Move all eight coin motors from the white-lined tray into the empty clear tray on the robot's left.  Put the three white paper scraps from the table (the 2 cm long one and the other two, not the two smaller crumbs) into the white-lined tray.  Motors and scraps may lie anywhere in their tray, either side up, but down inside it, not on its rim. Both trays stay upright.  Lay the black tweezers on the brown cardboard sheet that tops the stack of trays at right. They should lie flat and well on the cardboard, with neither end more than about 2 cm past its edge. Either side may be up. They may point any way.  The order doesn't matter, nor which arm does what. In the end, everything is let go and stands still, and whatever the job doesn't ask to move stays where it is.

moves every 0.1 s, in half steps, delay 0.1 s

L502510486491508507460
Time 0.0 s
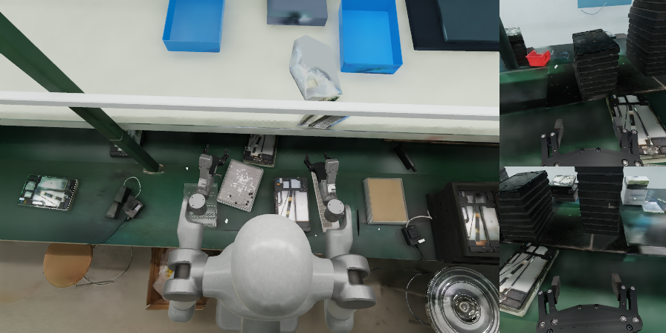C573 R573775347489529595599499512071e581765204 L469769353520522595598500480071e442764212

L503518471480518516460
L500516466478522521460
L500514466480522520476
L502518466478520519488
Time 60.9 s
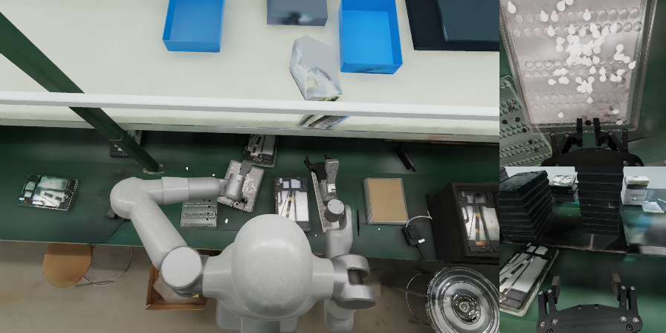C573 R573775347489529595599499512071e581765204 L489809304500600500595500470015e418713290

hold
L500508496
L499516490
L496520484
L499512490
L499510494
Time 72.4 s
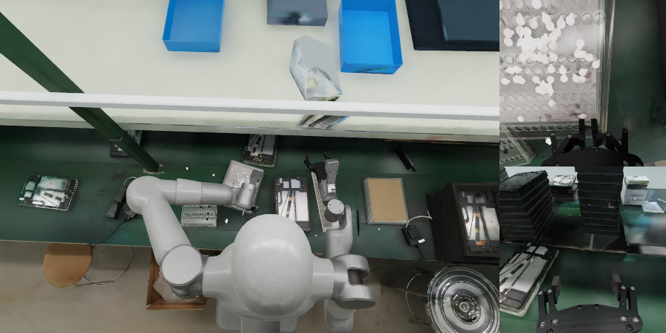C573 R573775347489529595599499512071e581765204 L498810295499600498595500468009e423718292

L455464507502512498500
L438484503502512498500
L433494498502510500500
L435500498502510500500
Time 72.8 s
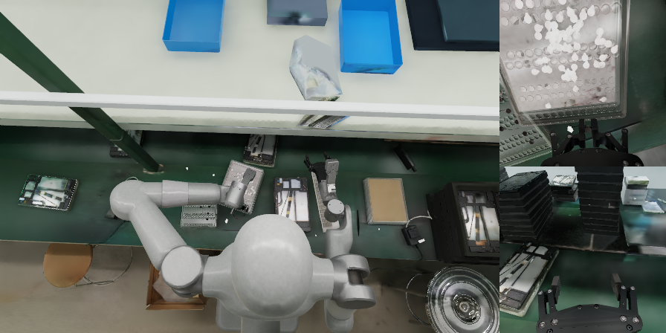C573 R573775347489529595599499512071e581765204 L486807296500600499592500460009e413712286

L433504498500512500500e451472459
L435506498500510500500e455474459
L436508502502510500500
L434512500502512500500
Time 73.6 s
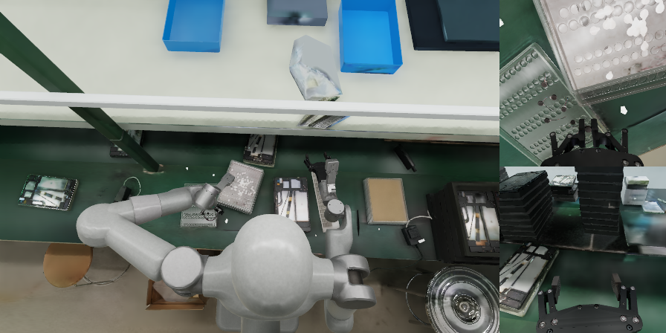C573 R573775347489529595599499512071e581765204 L458813295500600499583500444009e397707268

L442518501500510500500
L450520500500510500500
L462518500500508500500
L470512500500506500500
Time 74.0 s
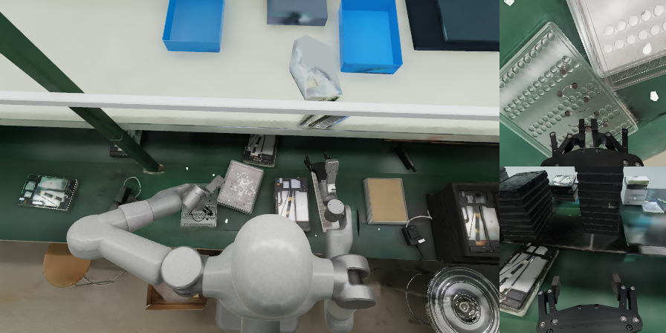C573 R573775347489529595599499512071e581765204 L449817294500600499579499438009e394705262

L482514500500506500500
L488516501500506500500
L494516503502506500500
L496514502502506500500
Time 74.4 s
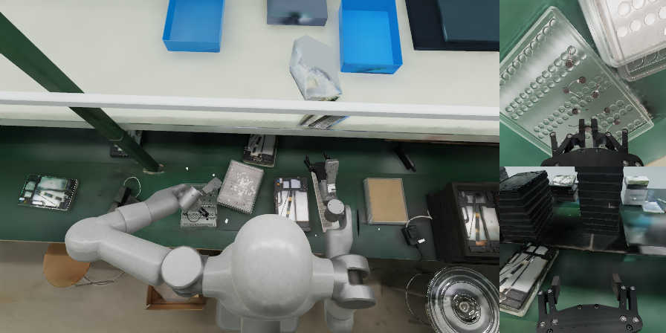C573 R573775347489529595599499512071e581765204 L446820294500600499576500436009e394706261

L498512502500506500500
L498508504
L500508504
L502510504502502500500
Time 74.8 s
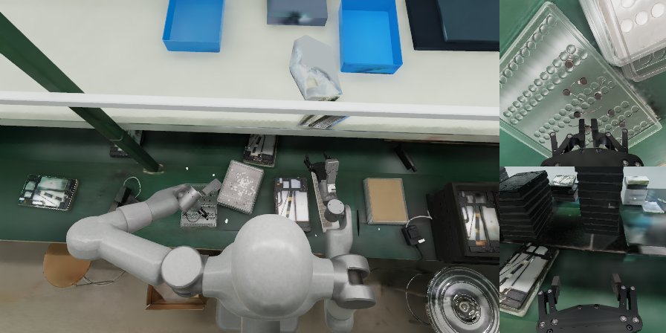C573 R573775347489529595599499512071e581765204 L445823294499600499575500434009e394706262

L502506504502504500514
L504502504502502498507
L502500504
L501500506
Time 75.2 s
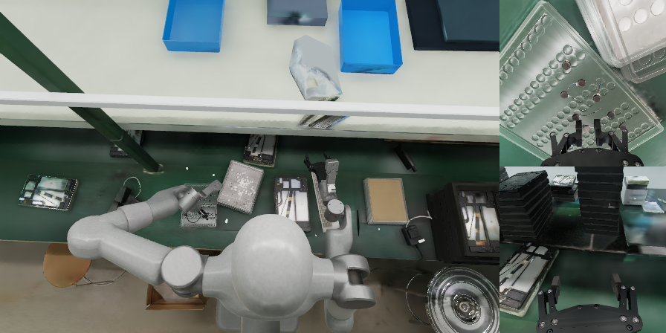C573 R573775347489529595599499512071e581765204 L445823294500600499574500433015e394706262

L501498506
L501498506
L500498504
L500498504
L502498504
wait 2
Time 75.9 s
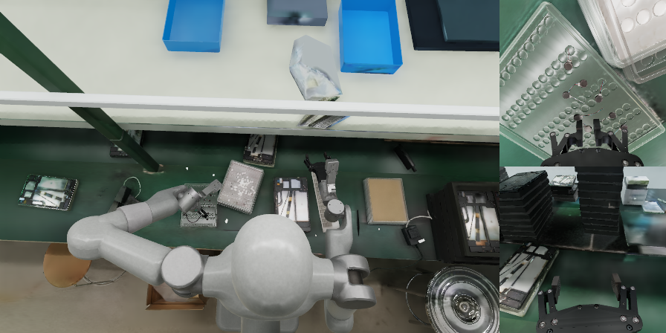C573 R573775347489529595599499512071e581765204 L445823294500600500574500433015e394706262

hold
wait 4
L502482500500498500500
L506466497500496500500
L529466491500492500500
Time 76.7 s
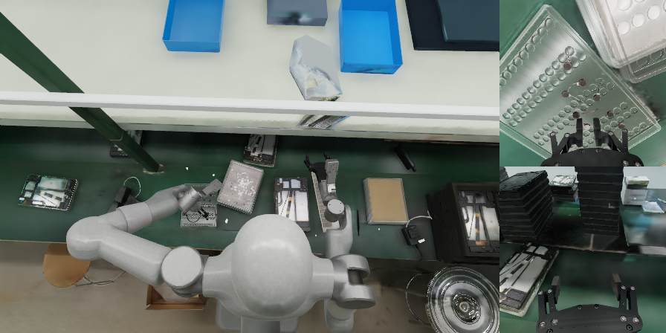C573 R573775347489529595599499512071e581765204 L446820294500600500575500434015e394706262

L552472480500492500500
L550482480500496500500
L552494478500496500506
L561500475500496500506
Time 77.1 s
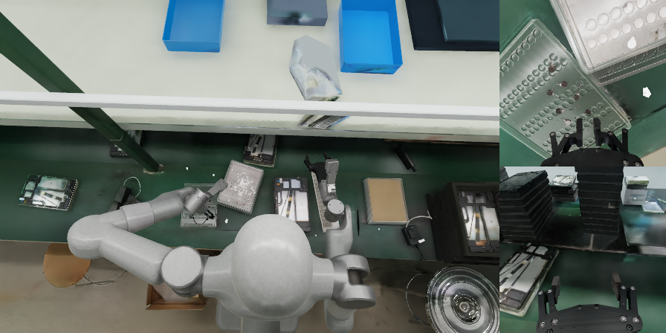C573 R573775347489529595599499512071e581765204 L456816291499600500579501439017e396707264

L567502470498496498505
L548502478
L538502483498498500500
L536502484500496500500
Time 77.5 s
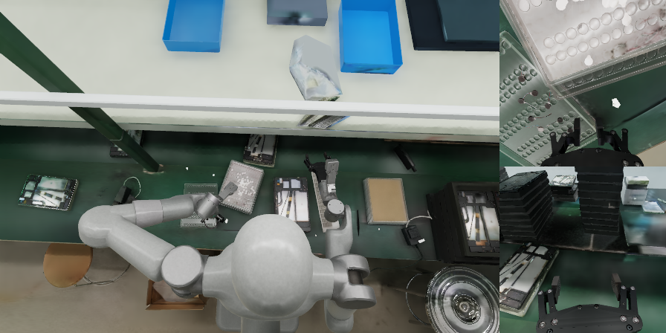C573 R573775347489529595599499512071e581765204 L466816287499600499581500442021e400711271

L534502484
L526504485498498500500
L523502489
L513502494
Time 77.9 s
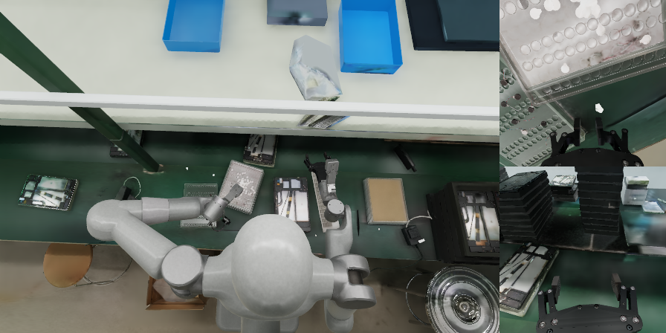C573 R573775347489529595599499512071e581765204 L472816284500600499582500443021e403713275

L509506495500496500500e504514500
L509508493
L511510491500496500500
L511510495500494500500
